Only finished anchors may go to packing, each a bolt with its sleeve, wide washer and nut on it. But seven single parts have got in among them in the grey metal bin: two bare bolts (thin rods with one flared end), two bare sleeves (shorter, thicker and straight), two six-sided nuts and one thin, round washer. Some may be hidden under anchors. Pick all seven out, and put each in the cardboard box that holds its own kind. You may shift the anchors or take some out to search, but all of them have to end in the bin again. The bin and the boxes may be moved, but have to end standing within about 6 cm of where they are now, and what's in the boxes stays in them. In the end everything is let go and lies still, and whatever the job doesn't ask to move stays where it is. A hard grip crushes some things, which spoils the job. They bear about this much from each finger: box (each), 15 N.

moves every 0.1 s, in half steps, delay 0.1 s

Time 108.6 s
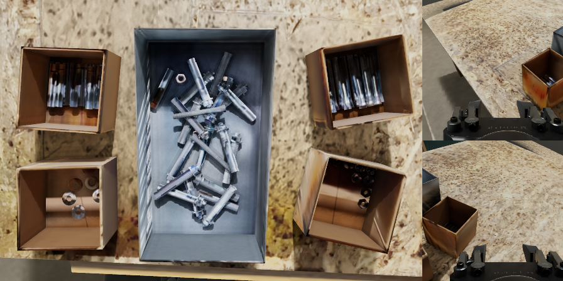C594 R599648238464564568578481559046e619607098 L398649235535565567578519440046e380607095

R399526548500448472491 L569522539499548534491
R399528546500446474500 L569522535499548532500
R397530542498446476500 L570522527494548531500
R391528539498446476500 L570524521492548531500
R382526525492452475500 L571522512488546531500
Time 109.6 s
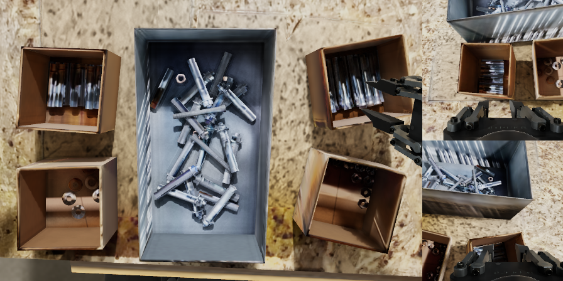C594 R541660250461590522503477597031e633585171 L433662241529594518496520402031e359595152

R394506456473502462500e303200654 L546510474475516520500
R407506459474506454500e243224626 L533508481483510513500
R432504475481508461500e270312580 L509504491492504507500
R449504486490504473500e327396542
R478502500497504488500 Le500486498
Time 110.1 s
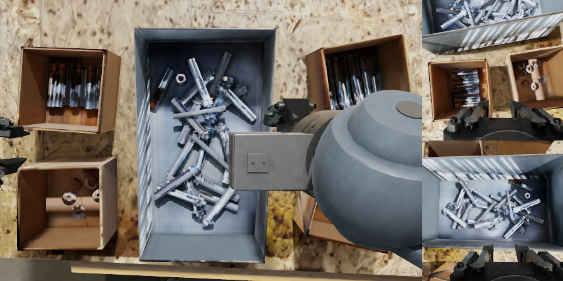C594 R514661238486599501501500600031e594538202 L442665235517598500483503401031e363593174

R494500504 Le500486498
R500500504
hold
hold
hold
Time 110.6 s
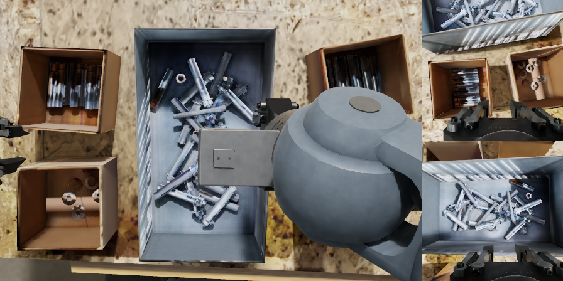C594 R512661238489599500502500600031e585533204 L441665235517599500483503401031e363591174

hold
hold
hold
R481506516
R462512531502498500500
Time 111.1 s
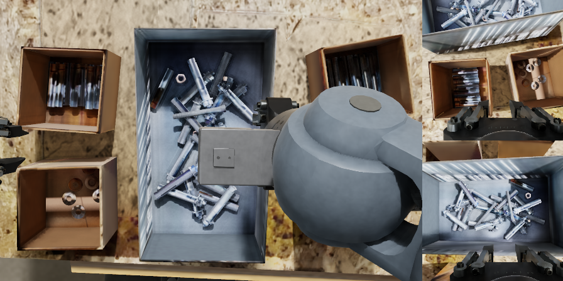C594 R512662239489599500503500600031e583534205 L441664235517599500483503401031e363591174

R438528549506498500500e413496539
R422542560508498501500e389502545
R430566560506498500492
R440582553504498500492
R455596536502500500494
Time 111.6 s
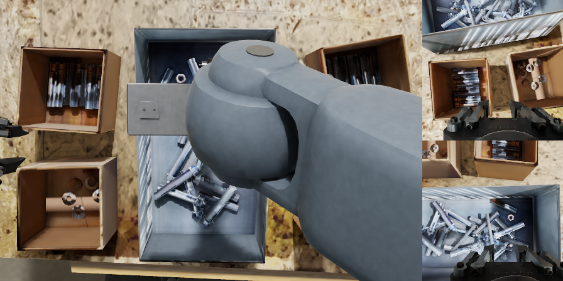C594 R496673251489599505501495600027e565537216 L441665235517599500483503401031e363591174

R464602527
R477594518
R481580514
R487554511
R490536507
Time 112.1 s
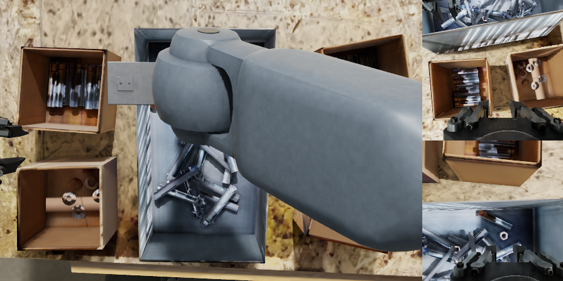C594 R489695257490599505501495600023e554553228 L441665235517599500483503401031e363591174

R494516506
R498506502e506512506
Re508506503
hold
hold
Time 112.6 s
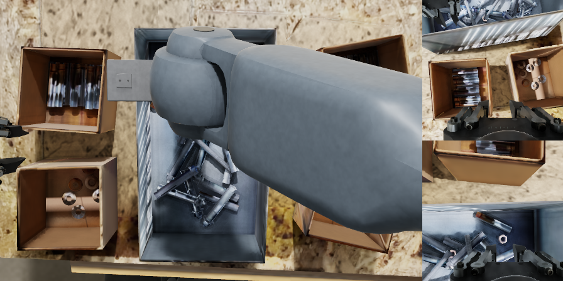C594 R489698258490599505501495600023e553557230 L441665235517599500483503401031e363591174

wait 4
R498504500
R498508500
R498510500
R498506500
R498508500
R498510502
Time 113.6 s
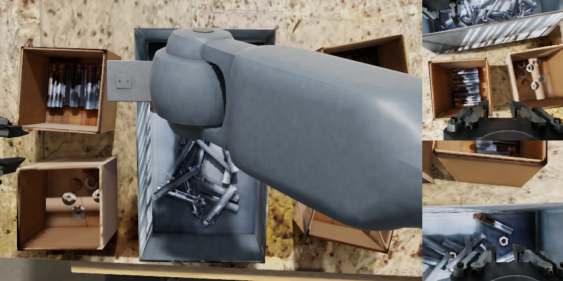C594 R488699257489599505501495600023e553558230 L441665235517599500483503401031e363591174

R498512500
R500508502e506512506
R502508502e506514506
R500508502
R498510502
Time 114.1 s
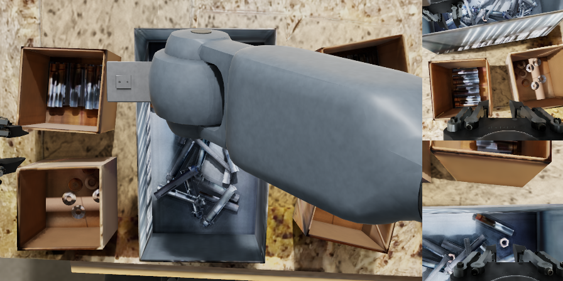C594 R488701257489599505501495600023e553560231 L441665235517599500483503401031e363591174

R498508502
R500508502
R500508502
R500512502
R500508502
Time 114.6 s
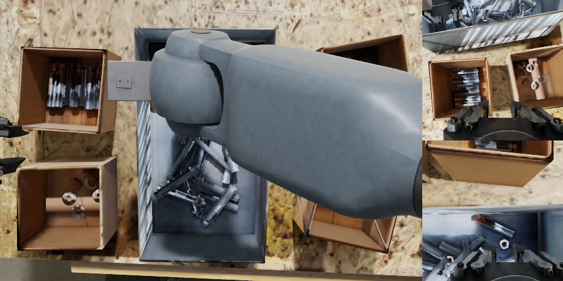C594 R487703258489599505501495600023e553562232 L441665235517599500483503401031e363591174

R500508502
R500510502
R500512500
R502508502
R500508502e504512504
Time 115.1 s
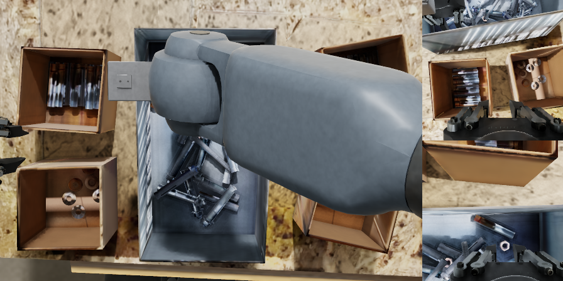C594 R487705258489599505501495600023e553564233 L441665235517599500483503401031e363591174

R500510502e506516506
R500512500
R500510502
R500510504
R500510504
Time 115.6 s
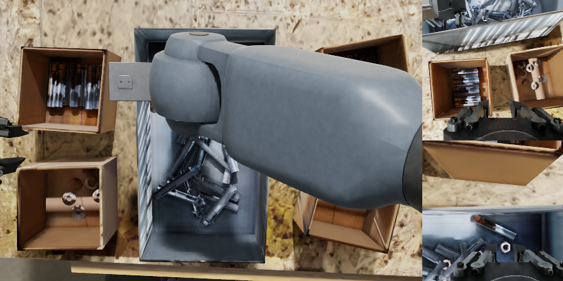C594 R487708258489599505501495600023e553566234 L441665235517599500483503401031e363591174

R498512502
R500500500
R500500500
R500504500
hold
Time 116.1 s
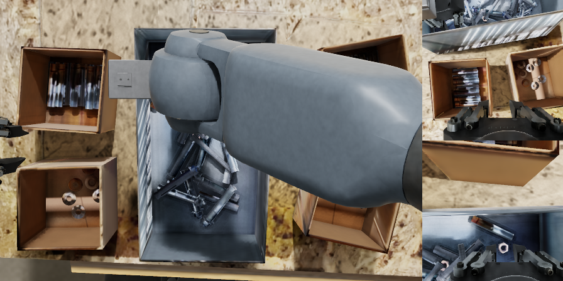C594 R487708258489599505501495600023e553566234 L441665235517599500483503401031e363591174

hold
hold
R500502500500500500477
R500502500500500500477
R502502500500500500486
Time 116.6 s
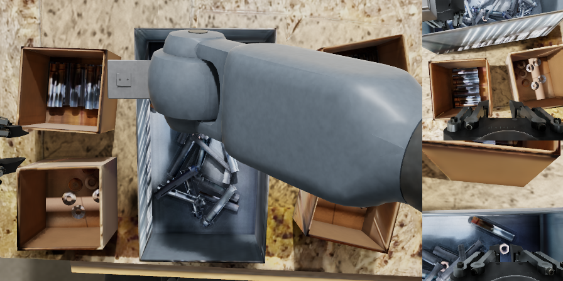C594 R487708258489599505501495600014e553566234 L441665235517599500483503401031e363591174

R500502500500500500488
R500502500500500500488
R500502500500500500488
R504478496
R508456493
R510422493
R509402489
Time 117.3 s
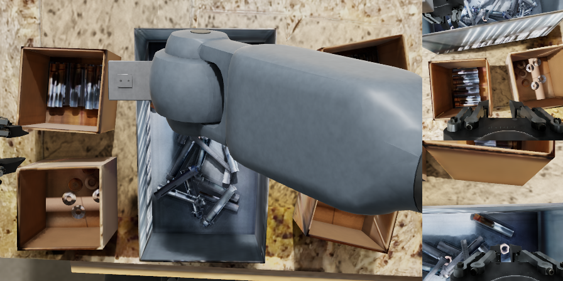C594 R488702258490599505501495600013e555562232 L441665235517599500483503401031e363591174

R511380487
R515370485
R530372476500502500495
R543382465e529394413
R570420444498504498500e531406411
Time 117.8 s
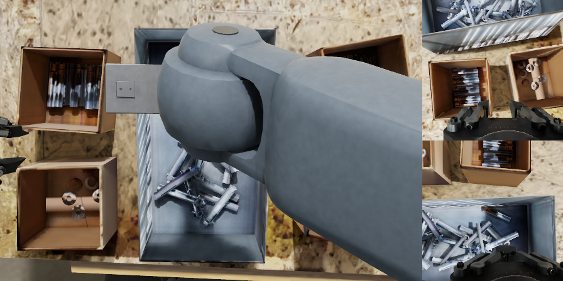C594 R494673253489599505502495600000e564543220 L441665235517599500483503401031e363591174

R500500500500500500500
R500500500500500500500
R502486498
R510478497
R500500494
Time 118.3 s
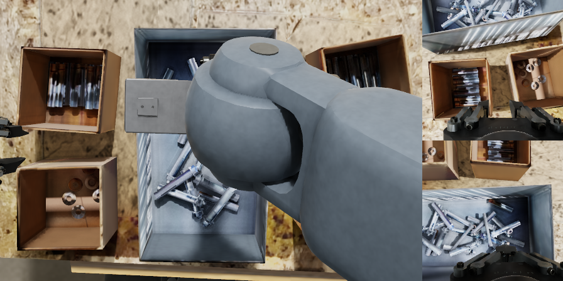C594 R498667251490599506503495600000e565533212 L441665235517599500483503401031e363591174

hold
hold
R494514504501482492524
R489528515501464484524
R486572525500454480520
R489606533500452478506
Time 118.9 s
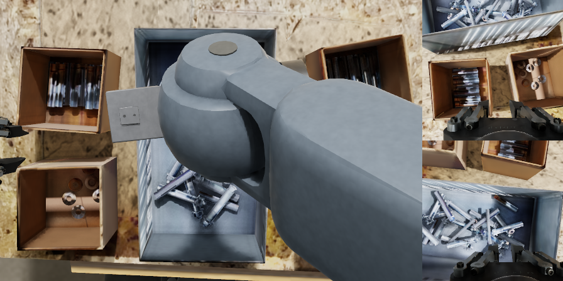C594 R497672252497600505485495599020e558536215 L441665235517599500483503401031e363591174

R494614521497460482500
R493598519497470488500
R493568513497480492500
R490546507498488496500
R492520507
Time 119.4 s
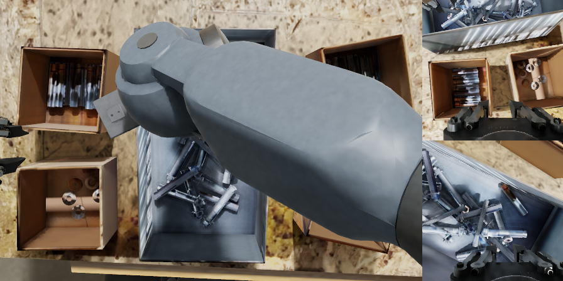C594 R497694257509600504456500590023e548554228 L441665235517599500483503401031e363591174

R496506502
R498498502
R498498502
R498498502
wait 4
R500506504
R500512504500498498500
R502518502
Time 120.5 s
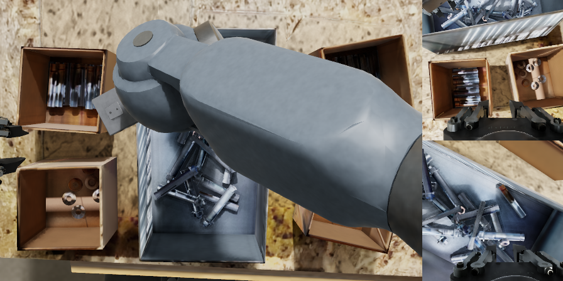C594 R496697258509599505455500589023e548558230 L441665235517599500483503401031e363591174

R500518502500498500500
R502518502e517526511
R502520502e519530513
R500520496
R500518498
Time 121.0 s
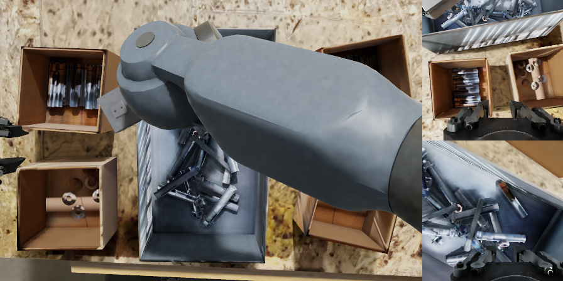C594 R497701258510599505454500589023e550563233 L441665235517599500483503401031e363591174

R500512500500500500477
R502506500500500500477
R502502502500500500485e510510503
R502502500500500500486e510510503
R500504498500500500486
